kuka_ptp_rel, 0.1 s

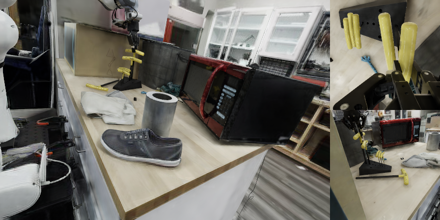R joints 41 36 -13 -63 -6 98 82, 643 343 234, 11 -20 -97, 79 61 -4, 20. Camera 139 -658 297, 61 71 -36, 79 -58 19

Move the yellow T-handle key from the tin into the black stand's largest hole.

PTP_REL {A1 0.04, A2 0.06, A3 0.00, A4 -0.32, A5 0.00, A6 0.36, A7 0.08}
GRIP(0.0)
